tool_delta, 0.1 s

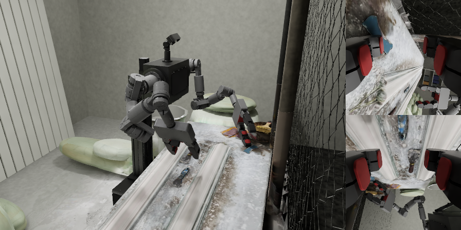R 66 732 1429, 25 78 57, -91 0 41, 106. L 477 781 1722, 12 37 -92, 1 -93 -37, 106. Base. Head 8 52. Camera 853, 0 34 94, 100 0 0

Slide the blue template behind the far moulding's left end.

R500500500500500500499 L501501503500502500499 B500500500 E500500
